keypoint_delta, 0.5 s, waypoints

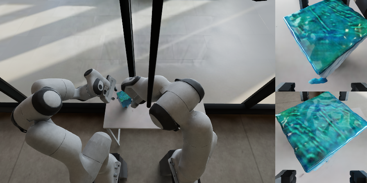R -59 1002 540, -46 89 9, 19 0 98, 64. L -204 1004 572, 46 89 -7, -19 2 -98, 64. Camera 1132, -2 86 51, 100 3 0

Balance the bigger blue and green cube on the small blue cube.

R559435487497499486502499513 L442443505500498484505500511
